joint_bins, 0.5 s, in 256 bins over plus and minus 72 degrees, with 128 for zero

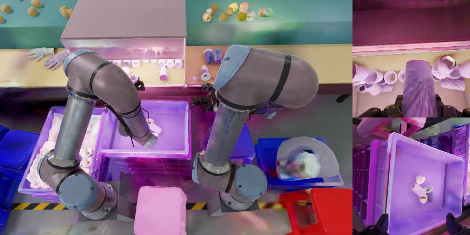R joints 67 -70 133 -140 -52 -25, 458 -174 1, 8 63 -77, 0 77 63, 87. L joints 51 -43 130 -246 -54 -8, 623 170 96, 96 -3 -28, 5 100 7, 49. Camera -150 -45 937, 51 -1 -86, -6 -100 -2

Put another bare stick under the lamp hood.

128 128 128 128 128 128 255 138 133 107 147 117 124 27
